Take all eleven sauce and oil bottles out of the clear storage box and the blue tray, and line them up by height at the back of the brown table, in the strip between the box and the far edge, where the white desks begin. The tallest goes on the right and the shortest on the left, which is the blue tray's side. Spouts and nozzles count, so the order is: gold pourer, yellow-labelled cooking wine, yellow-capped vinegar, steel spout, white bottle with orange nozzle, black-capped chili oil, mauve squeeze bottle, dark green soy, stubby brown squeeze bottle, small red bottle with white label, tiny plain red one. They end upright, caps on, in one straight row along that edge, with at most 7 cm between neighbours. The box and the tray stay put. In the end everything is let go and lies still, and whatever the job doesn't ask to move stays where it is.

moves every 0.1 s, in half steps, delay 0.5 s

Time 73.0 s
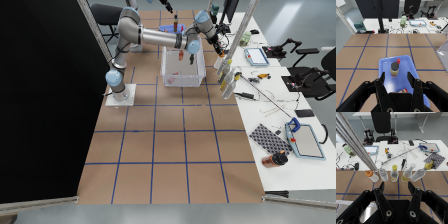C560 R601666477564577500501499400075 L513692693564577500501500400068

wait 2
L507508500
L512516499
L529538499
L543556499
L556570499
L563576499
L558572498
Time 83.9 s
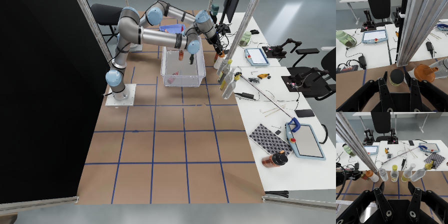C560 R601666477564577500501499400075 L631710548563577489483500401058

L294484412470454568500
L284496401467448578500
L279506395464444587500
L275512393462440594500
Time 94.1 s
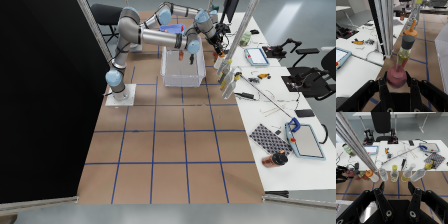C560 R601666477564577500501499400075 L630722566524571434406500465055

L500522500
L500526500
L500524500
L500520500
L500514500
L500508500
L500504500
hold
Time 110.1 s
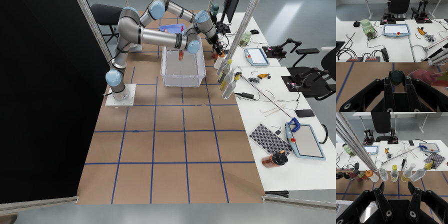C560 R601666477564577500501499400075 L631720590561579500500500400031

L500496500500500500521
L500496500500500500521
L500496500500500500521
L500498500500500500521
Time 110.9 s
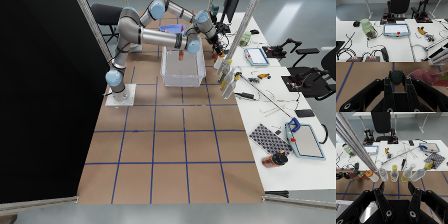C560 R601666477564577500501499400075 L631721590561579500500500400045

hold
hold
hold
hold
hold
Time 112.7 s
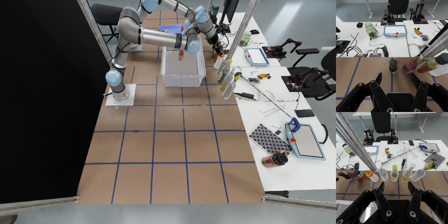C560 R601666477564577500501499400075 L611705586560580500500500400085

L259478422500500514500
L256488421500500514500
L256496421499500513500
L274526426501500512500
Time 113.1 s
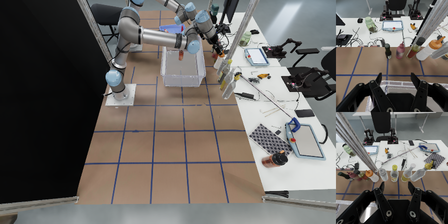C560 R601666477564577500501499400075 L587699578556583500500500400085

L292554430500500510500
L344582447500500507500
L390600460500500507500
L435594475
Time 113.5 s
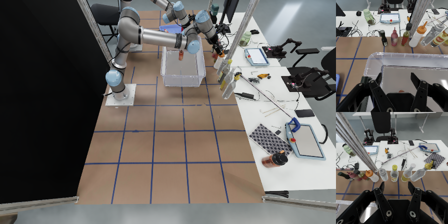C560 R601666477564577500501499400075 L558696568551586500500500400085

L465582486
L483560493
L492540496
L496524498
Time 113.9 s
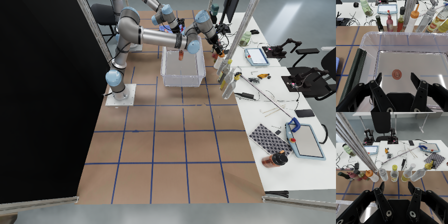C560 R601666477564577500501499400075 L534701560548588500500500400085

L497514500
L500510500
L500506500
L500506500
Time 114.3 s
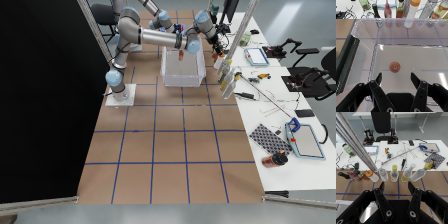C560 R601666477564577500501499400075 L528710557547588500500500400085

hold
hold
hold
hold
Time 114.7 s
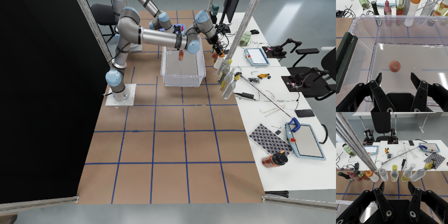C560 R601666477564577500501499400075 L527712557546589500500500400085

hold
hold
L506508501
L508516501
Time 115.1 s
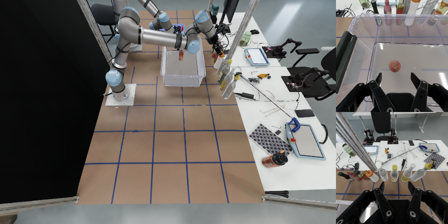C560 R601666477564577500501499400075 L527713557546589500500500400085

L522542504
L534564503
L542580504
L547588503
L547582503
L541574502
L534558503
L526544501
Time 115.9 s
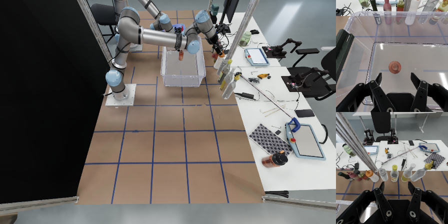C560 R601666477564577500501499400075 L529717557546589500500500400085

L518528502
L511516502
L508508501
L506502501
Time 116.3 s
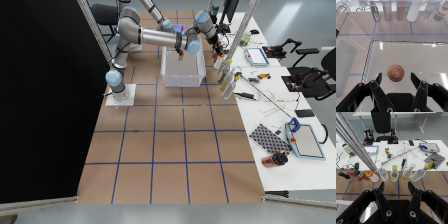C560 R601666477564577500501499400075 L534727557546589500500500400085

hold
hold
hold
hold
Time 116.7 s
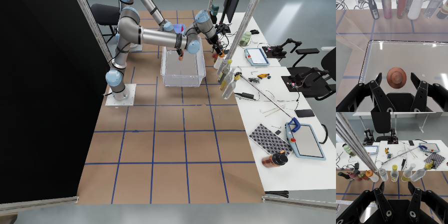C560 R601666477564577500501499400075 L537731557546589500500500400085

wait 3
L498500501500500500460
L497500500500500500460
L497500500500500500460
hold
L497500500500500500460
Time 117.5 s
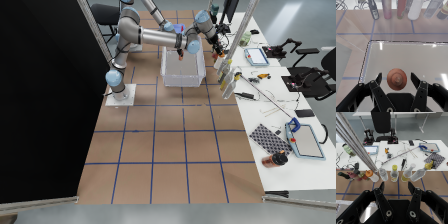C560 R601666477564577500501499400075 L537731558546589500500500400085

L497498500499500498460
L500498500499500498460
L500498500500500500460
L500498500500500500460
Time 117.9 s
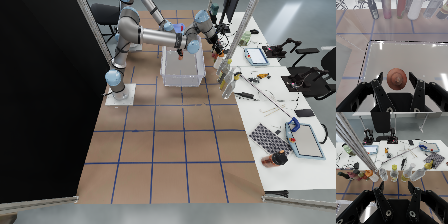C560 R601666477564577500501499400075 L537731558546589500500500400070

hold
hold
L503484500
L503470500
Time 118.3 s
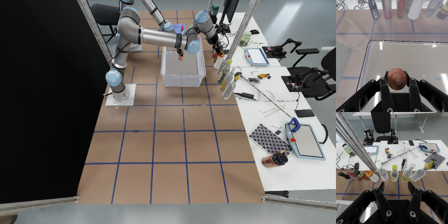C560 R601666477564577500501499400075 L537731558546589500500500400050

L513430508
L522394514500504500490
L551356533500510500490
L577330548500516500490
L607324571500522500490
L632326588500526500490
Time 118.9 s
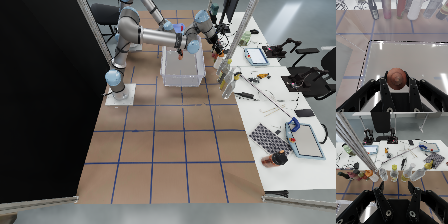C560 R601666477564577500501499400075 L537730558546589500500500400050

L651338601502532499490
L665350610500534497490
L677368619500538497490
L685384624500538500490
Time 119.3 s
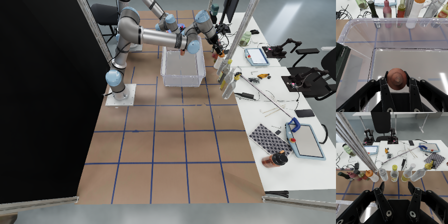C560 R601666477564577500501499400075 L544712561546589498496500400050

L694404629500540500490
L698418631500542500490
L702448633500542500490
L704474634500542500490
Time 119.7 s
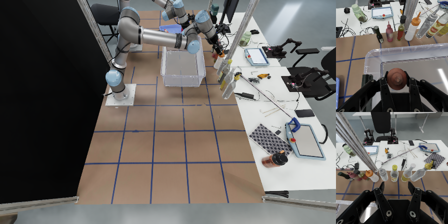C560 R601666477564577500501499400075 L562693573546589492483500401050

L698532621500540500490
L689584608500540500490
L667638585500538500490
L648678566500536500490
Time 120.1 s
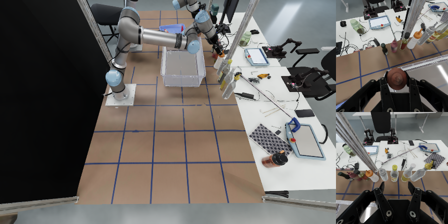C560 R601666477564577500501499400075 L583682586544589486469500405050

L625704548500532500490
L608716533500530500490
L585704523500524500490
L569686514500518500490
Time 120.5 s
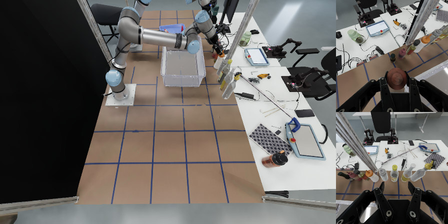C560 R601666477564577500501499400075 L606683600541588478453500412050

L550648508500512500490
L536614506500506500490
L522576504
L514548502
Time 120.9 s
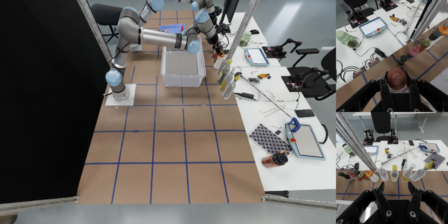C560 R601666477564577500501499400075 L624708607537589472440500420050

L507528503
L504516502
L501510502
L501508502
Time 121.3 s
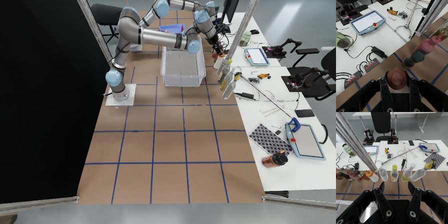C560 R601666477564577500501499400075 L630724608536589470436500423050

L501506502
L501506502
hold
hold
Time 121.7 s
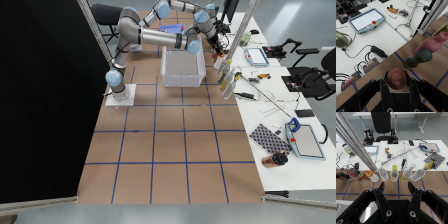C560 R601666477564577500501499400075 L630727608536588470436500423050

hold
hold
hold
L499504498
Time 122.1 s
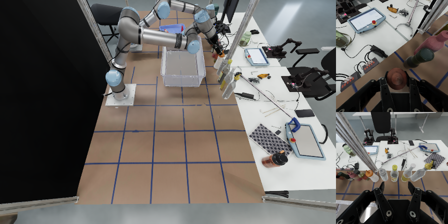C560 R601666477564577500501499400075 L631728608536589470436500423050

L499512498
L499518498
L499524498
L499524498
L499522498
L499516498
L499512498
L499508498
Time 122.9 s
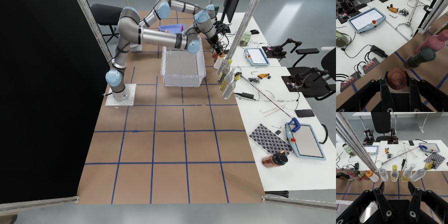C560 R601666477564577500501499400075 L631729608536588470436500423050

L497506500
L497504500
hold
hold
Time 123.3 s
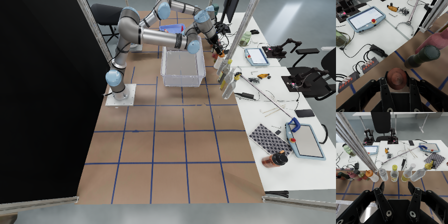C560 R601666477564577500501499400075 L631731608536588470436500423050

hold
hold
hold
L502496499
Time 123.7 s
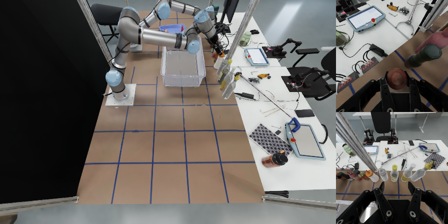C560 R601666477564577500501499400075 L631732608536588470436500423050

L502496499
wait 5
L500500500500500500522
L498500501500500500522
L498500501500500500522
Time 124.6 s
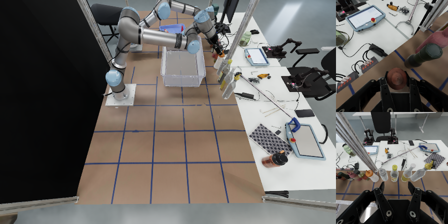C560 R601666477564577500501499400075 L630732608536589470436500423050

L498500501500500500522
L498500501500500500522
L498502501500500500508
hold
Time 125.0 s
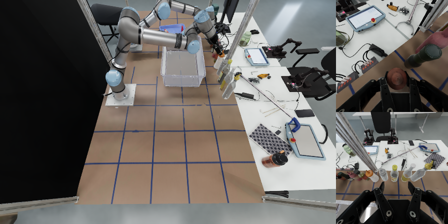C560 R601666477564577500501499400075 L631732608536589470436500423050

hold
hold
hold
hold
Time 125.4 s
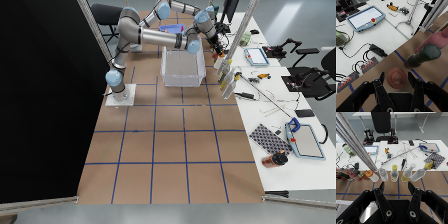C560 R601666477564577500501499400075 L630732608536588470436500423072

L496486505
L491474509
L477442519500498503500
L464416528498496504500
L430414553494482512500
L398420573490470520500
L361442597483450532500
L331460614478434541500
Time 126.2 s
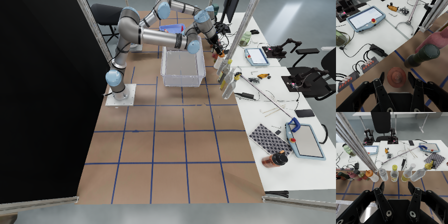C560 R601666477564577500501499400075 L630730609536588471436500423071

L312478625472418550500
L299488632469408557500
L296496634467398563500
L295500633465392567500
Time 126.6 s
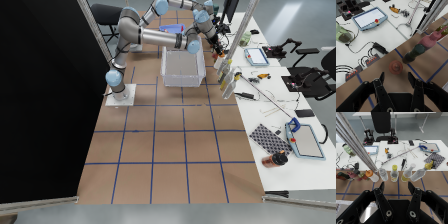C560 R601666477564577500501499400075 L623721614534589471441496419071

L298504630464388570500
L301504628462386571500
L305506626462386571500
L308506623462384571500
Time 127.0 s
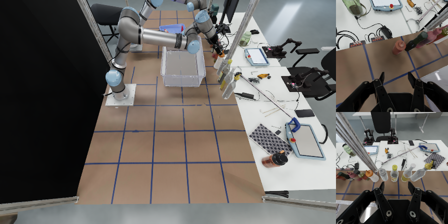C560 R601666477564577500501499400075 L599717632525592470477476406071

L309508622462384571500
L309508622462384571500
L308510623462384571500
L305510626462384571500
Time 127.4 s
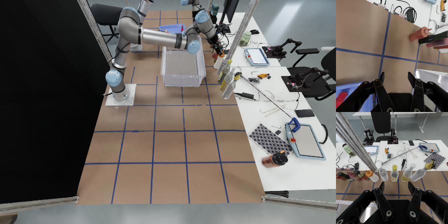C560 R601666477564577500501499400075 L575718648513593465530463412071

L301512628462386571500
L300514629463388568500
L297516629465396564500
L295520630467402561500
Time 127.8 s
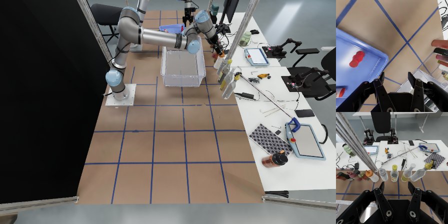C560 R601666477564577500501499400075 L552719663505589455576467444071

L299524625470412554500
L301530618473422549500
L334534592481444536500
L366536567487462524500
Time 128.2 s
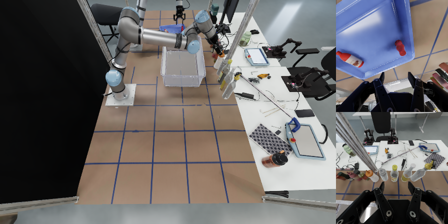C560 R601666477564577500501499400075 L528720679504583444599488490071

L409532538492478513500
L443528516496488508500
L467520506498494504500
L484512502
